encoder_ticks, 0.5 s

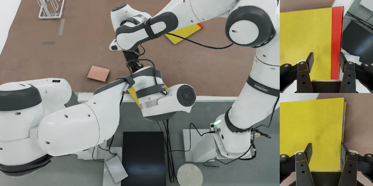R joints 34 21 26 -112 3 111 -64, 207 49 35, -37 -21 -90, 74 52 -43, 55. L joints 5 -43 -97 -130 -25 124 -14, 64 -52 34, 32 20 -93, -77 -51 -37, 55. Camera -319 8 926, 43 3 -90, 3 -100 -2
2430,2286,2338,770,2083,3314,1324,55,2108,1564,940,567,1768,3455,1883,55

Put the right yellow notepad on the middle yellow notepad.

2440,2294,2335,762,2067,3309,1347,55,2139,1537,916,550,1776,3468,1888,55
